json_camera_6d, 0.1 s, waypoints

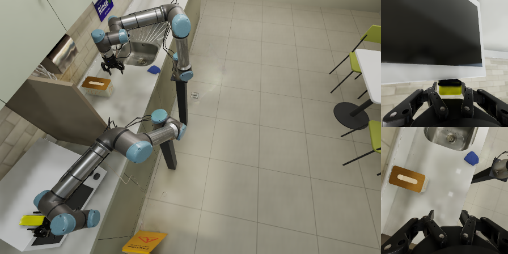R -534 -385 1339, 1 48 88, 99 -11 5, 79. L -746 446 877, -99 9 11, 3 87 -49, 66. Camera 1293, 0 -49 -87
{"right": {"position": [-0.534, -0.385, 1.339], "rotation": [-0.123, -0.869, 0.479, 0.992, -0.111, 0.054], "gripper": 0.079}, "left": {"position": [-0.746, 0.446, 0.877], "rotation": [0.138, 0.478, 0.867, 0.031, 0.873, -0.486], "gripper": 0.066}}

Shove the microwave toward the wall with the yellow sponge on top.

{"right": {"position": [-0.534, -0.385, 1.339], "rotation": [-0.128, -0.867, 0.482, 0.992, -0.112, 0.061], "gripper": 0.078}, "left": {"position": [-0.747, 0.447, 0.881], "rotation": [0.174, 0.475, 0.863, 0.031, 0.873, -0.486], "gripper": 0.066}}
